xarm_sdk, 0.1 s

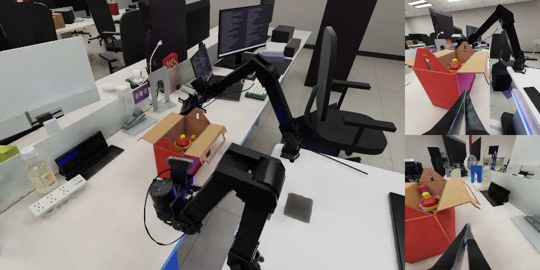R 477 -142 143, 24 95 -19, 97 -25 -1, 0. L 273 144 147, 26 -96 -5, -97 -26 -1, 0. Camera -26 613 688, 37 -72 -59, -89 -46 0
right.set_servo_cartesian([476.6, -141.5, 143.3, -178.5, -79.1, 74.2])
right.set_gripper_position(0)
left.set_servo_cartesian([273.3, 143.9, 147.2, -164.2, -87.2, -90.6])
left.set_gripper_position(0)

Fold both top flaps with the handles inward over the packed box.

right.set_servo_cartesian([477.6, -140.9, 143.6, -178.6, -79.1, 74.2])
left.set_servo_cartesian([273.2, 143.8, 147.2, -163.8, -87.2, -91.2])
